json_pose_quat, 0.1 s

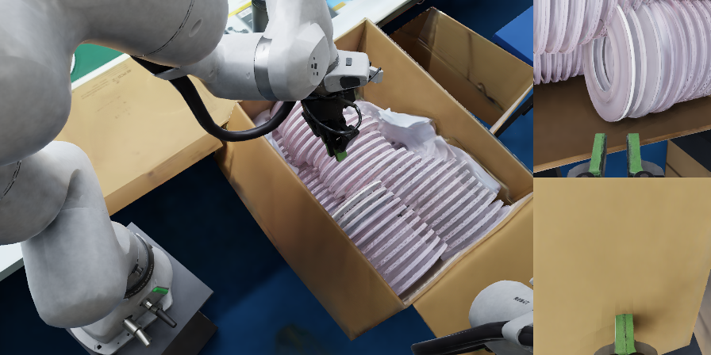R 319 -302 14, -16 4 -99, -21 -98 -1, 0. L 426 125 147, -3 -42 -90, -20 -88 42, 18. Camera 35 -7 863, 33 26 -91, 62 -78 0
{"right": {"position": [0.319, -0.302, 0.014], "rotation": [0.012, -0.991, 0.107, 0.081], "gripper": 0.000}, "left": {"position": [0.426, 0.125, 0.147], "rotation": [0.218, 0.971, -0.101, 0.006], "gripper": 0.018}}

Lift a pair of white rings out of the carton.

{"right": {"position": [0.320, -0.305, 0.023], "rotation": [0.013, -0.989, 0.125, 0.077]}, "left": {"position": [0.441, 0.094, 0.113], "rotation": [0.247, 0.962, -0.115, -0.022], "gripper": 0.019}}
